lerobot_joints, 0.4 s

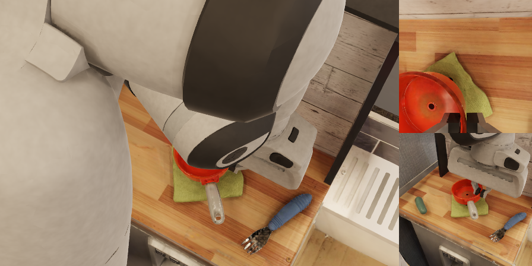R joints -8 13 9 -163 25 168 17, 320 -8 59, -11 12 -99, 5 -99 -13, 5. Camera -13 -144 875, 39 22 -90, 49 -87 0
{"j1.pos": -8.4, "j2.pos": 12.6, "j3.pos": 8.6, "j4.pos": -162.6, "j5.pos": 25.1, "j6.pos": 167.6, "j7.pos": 16.7, "grip.pos": 7}

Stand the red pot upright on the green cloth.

{"j1.pos": -9.0, "j2.pos": 13.2, "j3.pos": 8.6, "j4.pos": -162.6, "j5.pos": 25.1, "j6.pos": 167.6, "j7.pos": 16.0, "grip.pos": 0}
